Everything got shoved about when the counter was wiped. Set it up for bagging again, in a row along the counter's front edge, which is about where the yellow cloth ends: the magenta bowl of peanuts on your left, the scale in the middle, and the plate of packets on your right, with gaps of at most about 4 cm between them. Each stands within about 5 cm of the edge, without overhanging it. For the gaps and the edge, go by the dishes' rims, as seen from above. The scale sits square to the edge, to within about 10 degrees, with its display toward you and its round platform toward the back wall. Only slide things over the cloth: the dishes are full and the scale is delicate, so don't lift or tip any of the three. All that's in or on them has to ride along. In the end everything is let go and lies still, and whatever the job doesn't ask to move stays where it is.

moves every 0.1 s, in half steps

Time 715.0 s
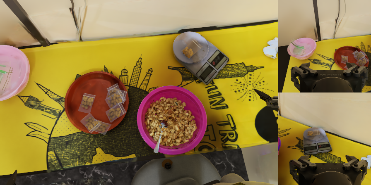C573 R603678313457556570583495555102e643642171 L410642245501559581600505496102e462609113

L516506502497508503500
L535514504493516508500
L566526511485532512500e475434500
L588534514479542516500e462424506
L612546514476554519500
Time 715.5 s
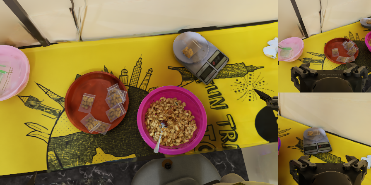C573 R603678313457556570583495555102e643642171 L424648247513569572595513470102e456599115

L624548516476562519500
L630550516474568519500
L631550514477570517500
L631550513481572517500e401508582
L628548509484574516500e399518600
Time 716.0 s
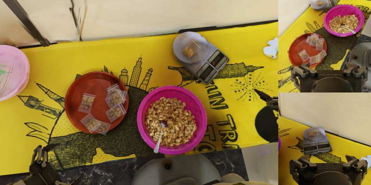C573 R603678313457556570583495555102e643642171 L455661250535585540557515419102e433593132

L630544510488574515500
L630546506493576514500
L632546498495578515500
L631544495497578516500
L632542494501580515500
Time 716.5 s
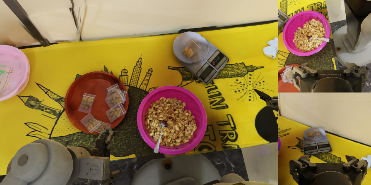C573 R603678313457556570583495555102e643642171 L487673253538592510490515402102e413591172

L630544491503582516500
L629542488504582518500e500470752
L627540488505582521500e542458772
L615540488508582524500
L617542488508582524500
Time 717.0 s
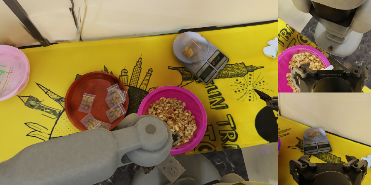C573 R603678313457556570583495555102e643642171 L520683251520598493423511437102e420586234

L600542487505570523500e664474713
L586538490505560523500e672470663
L551532501505538517500
L529528502503522510500
L508518501501508504500
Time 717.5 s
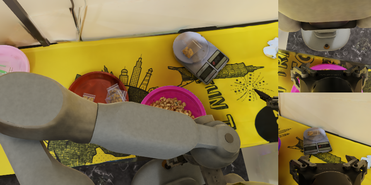C573 R603678313457556570583495555102e643642171 L536691249503600492404500472102e451583267

L503506499
Le504492501
Le504492501
hold
hold
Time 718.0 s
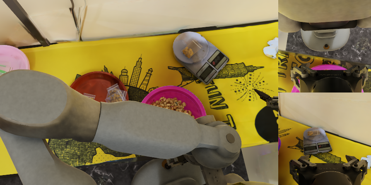C573 R603678313457556570583495555102e643642171 L536692249502600491404500472102e452583268

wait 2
L499520502
L499538504
L496550505502500501500
L497552509504500501500
L494534517505498504500
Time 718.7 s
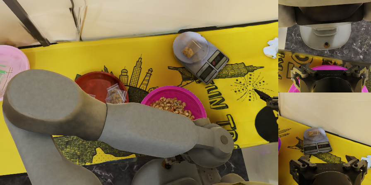C573 R603678313457556570583495555102e643642171 L536701251502600494404500472102e454587269

L494514523508498503500
L495502526508498503500
L495500526
L494500530506498502500
L494500536508498501500
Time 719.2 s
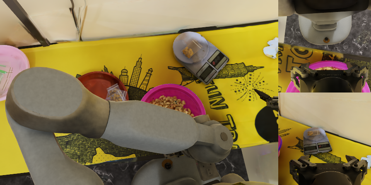C573 R603678313457556570583495555102e643642171 L535703257500600499404500472102e456586269

L492500548509498503500
L489500560509496503500
L486498569511496504500
L484500571513496505500
L484500571508494503500
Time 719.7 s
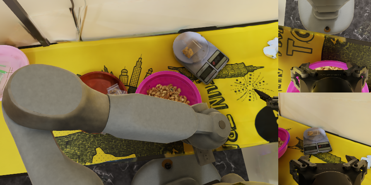C573 R603678313457556570583495555102e643642171 L532703271497600507405499470102e456583269

L482500568502494501500
L480498574503494499500
L482498576503494499500
L480498574502494501500e486506493
L480498574502494501500e487508493
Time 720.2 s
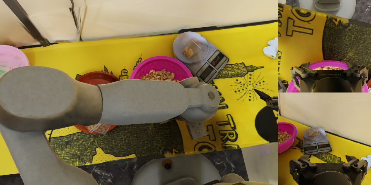C573 R603678313457556570583495555102e643642171 L527703288497600507406499467102e453583268

L480498569503494499500
L477498570503494499500
L475500570502494501500
L473498571502492501500
L472498568500494500500
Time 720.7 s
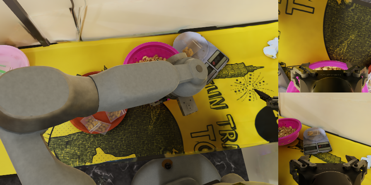C573 R603678313457556570583495555102e643642171 L522703302496600508407499464102e452583267

L472498567500494500500
L475500559502494501500
L481500546
L491500525
L497500509
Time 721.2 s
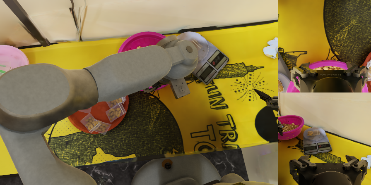C573 R603678313457556570583495555102e643642171 L517702314496600508408499461102e452583267

hold
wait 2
L505490487
L509480474
L492456468
L473438469
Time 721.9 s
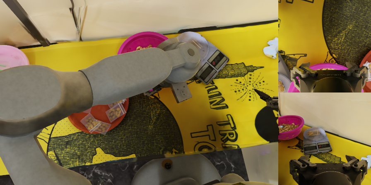C573 R603678313457556570583495555102e643642171 L516697309496600508408499461102e449580264

L432432489499494497500
L405440498498490495500
L382456511496482494500
L378472514494480494500
L369486522494476494500
